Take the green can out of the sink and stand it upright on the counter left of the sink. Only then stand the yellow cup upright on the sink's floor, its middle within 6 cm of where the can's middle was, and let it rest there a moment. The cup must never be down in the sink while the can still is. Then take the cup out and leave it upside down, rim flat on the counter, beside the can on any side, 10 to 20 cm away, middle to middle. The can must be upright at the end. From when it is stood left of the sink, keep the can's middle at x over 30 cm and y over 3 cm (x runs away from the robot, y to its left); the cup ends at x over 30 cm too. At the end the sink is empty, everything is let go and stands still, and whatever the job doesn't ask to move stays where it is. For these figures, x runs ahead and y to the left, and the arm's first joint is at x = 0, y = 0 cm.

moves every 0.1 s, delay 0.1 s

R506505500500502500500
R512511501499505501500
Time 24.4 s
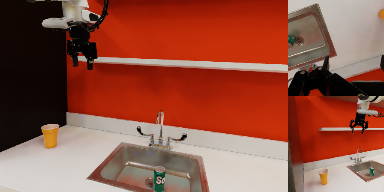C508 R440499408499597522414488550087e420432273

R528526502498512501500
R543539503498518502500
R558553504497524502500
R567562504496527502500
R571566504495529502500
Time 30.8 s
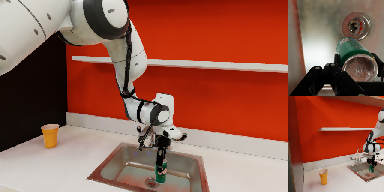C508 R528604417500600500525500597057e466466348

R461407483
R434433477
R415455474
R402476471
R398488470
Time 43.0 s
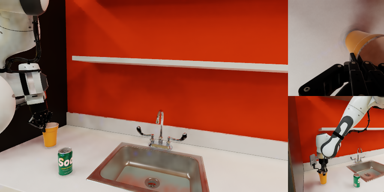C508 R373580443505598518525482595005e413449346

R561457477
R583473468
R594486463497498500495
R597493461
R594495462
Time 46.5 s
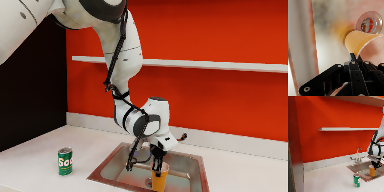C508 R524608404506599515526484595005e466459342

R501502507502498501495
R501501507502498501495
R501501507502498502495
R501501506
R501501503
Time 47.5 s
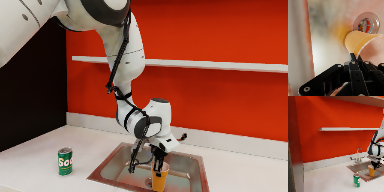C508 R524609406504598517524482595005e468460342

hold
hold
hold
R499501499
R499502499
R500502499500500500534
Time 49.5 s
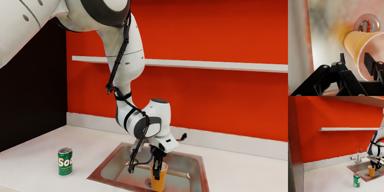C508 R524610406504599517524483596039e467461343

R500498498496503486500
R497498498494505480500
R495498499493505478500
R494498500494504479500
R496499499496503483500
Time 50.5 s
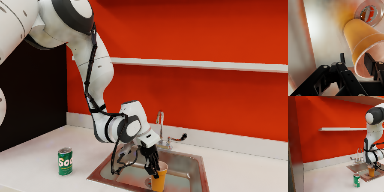C508 R524609406537593508523483596039e441466360

R501500497
R499501498
R498501498
R498501499
hold
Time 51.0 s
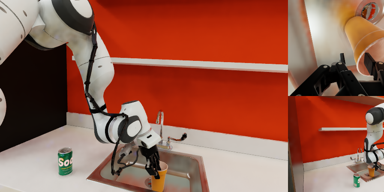C508 R524609405537592507524483596039e441466360

hold
hold
R498500501
R498499501
hold
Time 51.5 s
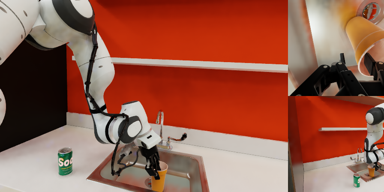C508 R524609405537593507524483596039e441466360

hold
hold
hold
hold
hold
hold
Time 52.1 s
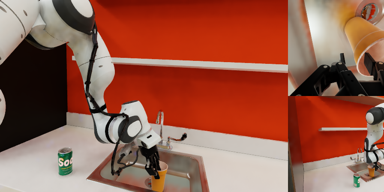C508 R524609405537593507524483595039e441466360

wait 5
R498501502500500500486
R496501504500500500486
R496501503500500500463
R497501503499500500472
R498500502499501499474
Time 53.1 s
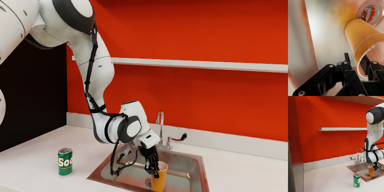C508 R523609405536593508524483596022e441465360

R499500502499501499482
R499500501499501499491
R500500500499501499494
R501500499499501499494
R502501499499501500494
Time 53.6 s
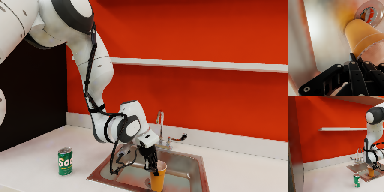C508 R523609406537593508523483596006e441465360

R502502498
R502502499
R502502500
R501502501
R501494501
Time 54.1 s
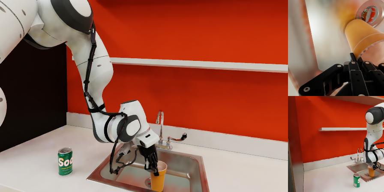C508 R523609405537593507524484596006e440465360

R501487502
R501465502
R499446502501500501494
R489425504505501513494
R478412503508501524494
R459412504512500534494
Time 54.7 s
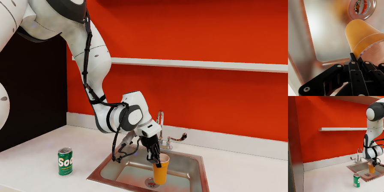C508 R524597407535594506527484595006e438458354

R446413506516499539494
R428432512517498538494
R415453516516498536494
R407478518514498532494
R405496518512498529494
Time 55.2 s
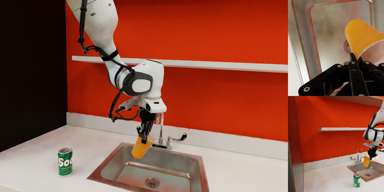C508 R502573411488597520538485591006e444440330

R407505516511499528494
R411506515511500527494
R415505515511500527494
R418504516511501526494
R422510516511501527494
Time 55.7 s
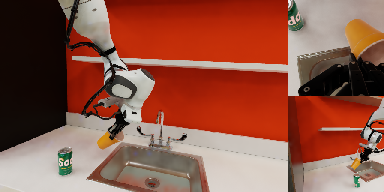C508 R465574418453582532544490589006e443439329

R425517515512502528494
R443531512511502526494
R461543509510502525494
R482546506508502520494
R496544507507502516494
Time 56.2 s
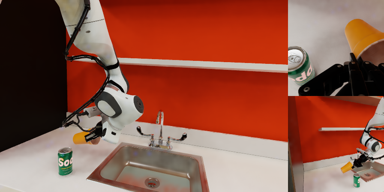C508 R437581421428557541547497588006e446445338

R505536509506501510494
R507528510504501505494
R506520510503501502494
R505514509
R504510507
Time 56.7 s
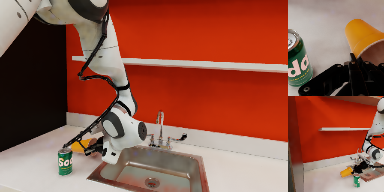C508 R436594422423547543549500587006e454456348

R505508506
R505508505
R505508504
R505507504
R505505503
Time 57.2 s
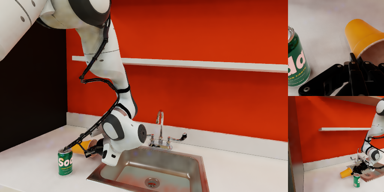C508 R436596422423546543548499588006e454458349

R505505503
R505505503
R505505503
R506505503
R506504502
R505504501
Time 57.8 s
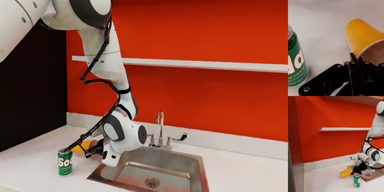C508 R436596423422545544549499587006e455459350

R503503501
R501503500
R500503500
R500503500
R500503499
R500503499
R500502499
R500502499
R500502499499500499529
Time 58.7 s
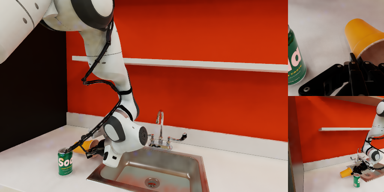C508 R437596423423545545549498587006e456460350

R500502499499500499529
R500502499500500499528
R497497500501499501519
R497495501501499501511
R498495501
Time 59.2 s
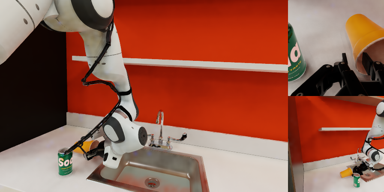C508 R438598423424547544549498587034e456460350

R498495501
R499495500
R500495500
R500495499
R501496499
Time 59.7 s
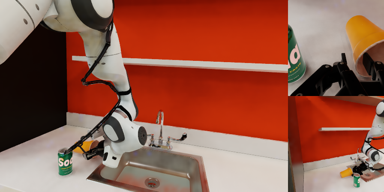C508 R437598423423547544549498587035e456460350

R501497499
R502497499
R508496495
R514494492
R520493488
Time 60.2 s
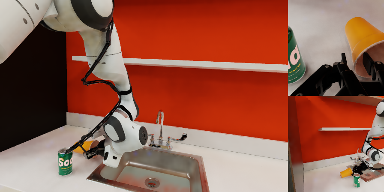C508 R438597424423546545549497587035e456459350

R523491485499499498500
R524488486495499491500
R524485487491498484500
R520474496485498474510
R515464504481498467510
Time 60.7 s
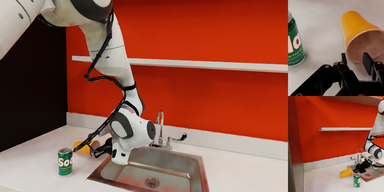C508 R448594421427553543548495588036e455455346

R506455514479498461513
R500451519479498459505
R490460519480499458512
R483473518481499459507
R474492515482500460515
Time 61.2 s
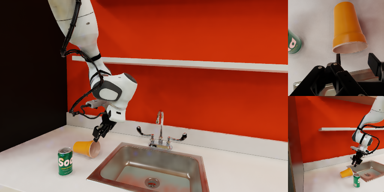C508 R450579428460589521540497592055e437442337

R479503511488501471508
R474512513489500470507
R472517516488500468508
R466520522485499462509
R459521527485498463513
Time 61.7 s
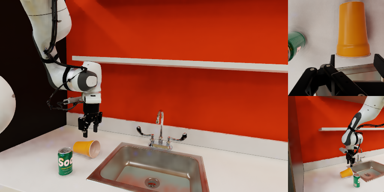C508 R438578430500600502537498593072e422442337

R459521530485498464507
R469519530488498468509
R478517529490499472500
R489514525493499479500
R494511521495499484500
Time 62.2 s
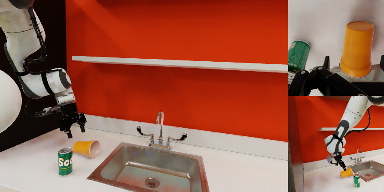C508 R422583434537592485534501594086e404453347

R500508517497499490500
R502505513499499494500
R502503510500500496500
R501503508500499497500
R499503507
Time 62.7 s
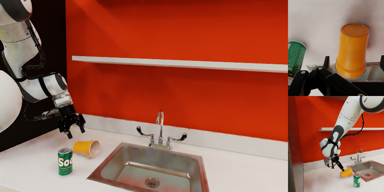C508 R421585437545588483534501594086e398460351

R498504506
R498505505
R498504503
R498503501
R498501500
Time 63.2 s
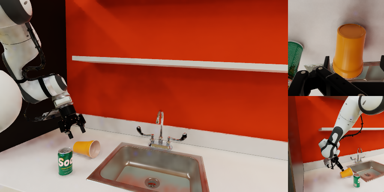C508 R422586439547586483533501594086e398461352

hold
hold
hold
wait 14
R504508497
R507515496
